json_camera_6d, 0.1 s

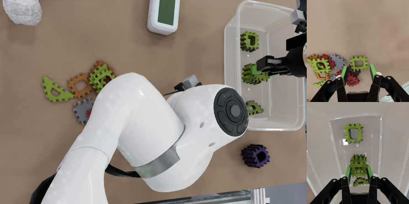R 301 -85 829, -36 8 93, 93 9 36, 47. L -44 47 721, -44 11 89, 56 81 18, 63. Camera 721, 36 -8 -93
{"right": {"position": [0.301, -0.085, 0.829], "rotation": [0.058, -0.992, 0.111, 0.930, 0.094, 0.355], "gripper": 0.047}, "left": {"position": [-0.044, 0.047, 0.721], "rotation": [0.702, -0.578, 0.416, 0.560, 0.809, 0.180], "gripper": 0.063}}

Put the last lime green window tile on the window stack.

{"right": {"position": [0.299, -0.084, 0.835], "rotation": [0.070, -0.992, 0.105, 0.929, 0.103, 0.356], "gripper": 0.006}, "left": {"position": [-0.046, 0.048, 0.728], "rotation": [0.703, -0.578, 0.413, 0.560, 0.809, 0.178], "gripper": 0.063}}
